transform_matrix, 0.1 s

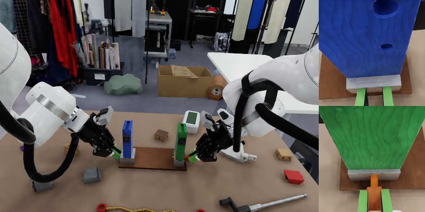R 512 -144 31, 1 71 -70, 100 0 1, 16. L 515 134 32, 0 -71 -70, -100 0 0, 20. Camera -115 16 593, 87 -3 -49, -1 -100 6
right matrix: -0.002 1.000 0.005 0.512 0.705 -0.002 0.709 -0.144 0.709 0.005 -0.705 0.031; gripper: 0.016
left matrix: -0.002 -1.000 -0.004 0.515 -0.704 0.005 -0.710 0.134 0.710 0.001 -0.704 0.032; gripper: 0.020

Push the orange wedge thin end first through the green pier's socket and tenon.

right matrix: -0.003 1.000 0.007 0.512 0.690 -0.003 0.724 -0.138 0.724 0.007 -0.690 0.031; gripper: 0.000
left matrix: -0.002 -1.000 -0.004 0.514 -0.703 0.005 -0.711 0.134 0.711 0.001 -0.703 0.032
